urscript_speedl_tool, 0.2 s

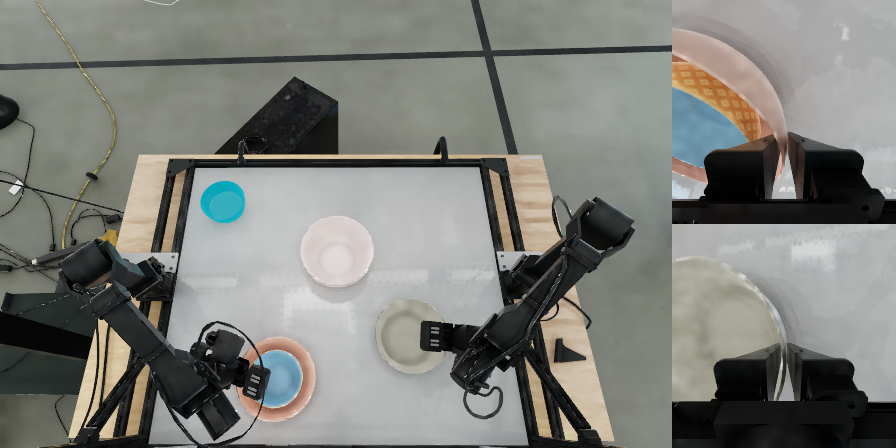R 241 956 152, -32 92 21, 94 33 -1, 4. L -215 953 90, 28 91 29, -92 17 35, 5. Camera 1008, -1 91 42, 100 1 0

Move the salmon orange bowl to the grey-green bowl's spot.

speedl(in_tool([-0.006, 0.004, 0.013, 0.00, 0.00, 0.00]), a=5) # right
rq_move(255) # right
speedl(in_tool([0.005, 0.001, 0.014, 0.00, 0.00, 0.00]), a=5) # left
rq_move(255) # left
